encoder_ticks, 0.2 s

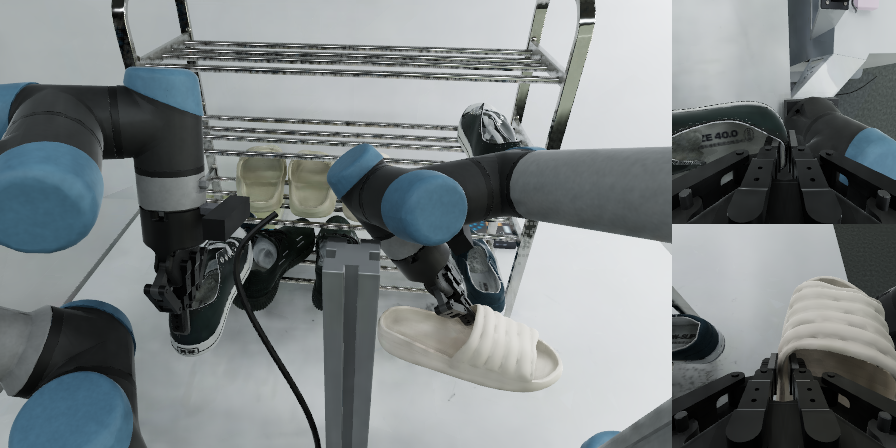R joints -153 -102 127 -94 -122 125, 253 -164 204, -2 -61 -79, -100 2 1, 9. L joints -241 -138 130 -74 -102 31, 137 219 269, -25 2 -97, -97 1 26, 6. Camera -244 -20 693, 82 9 -57, 10 -99 0
313,888,3489,982,656,3468,9,-697,475,3530,1210,884,2397,6

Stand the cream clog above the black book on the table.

304,912,3473,1075,662,3603,0,-697,475,3530,1210,884,2397,0
